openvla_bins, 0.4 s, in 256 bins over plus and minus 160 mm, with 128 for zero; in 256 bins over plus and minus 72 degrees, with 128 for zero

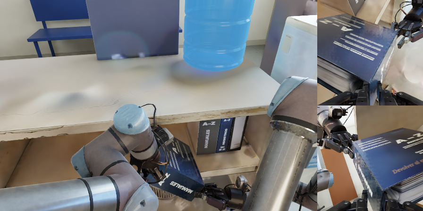R 143 323 822, -98 -18 -4, 0 -19 98, 27. L -13 226 732, 17 64 75, 56 56 -61, 17. Camera 774, -3 -83 -55

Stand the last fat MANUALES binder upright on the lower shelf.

187 130 123 128 128 128 83 174 107 122 124 112 153 0
